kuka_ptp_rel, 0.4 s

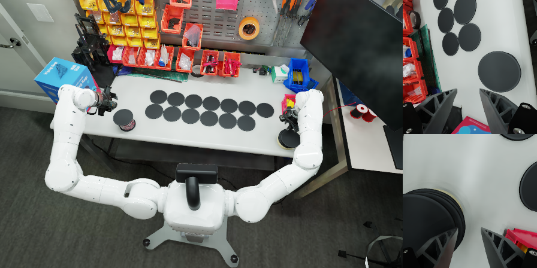R joints 22 -35 -28 -49 15 -21 84, 500 -491 73, 8 1 -100, 98 21 8, 32. L joints -71 -16 58 -80 -19 -19 -72, 495 448 222, 50 -17 -85, -80 27 -53, 32. Camera -194 -13 1202, 48 1 -88, 5 -100 2

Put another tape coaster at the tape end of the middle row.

R: PTP_REL {A1 4.67, A2 7.67, A3 -0.83, A4 -10.46, A5 -3.00, A6 3.34, A7 -2.15}
R: GRIP(31.9)
L: GRIP(32.0)
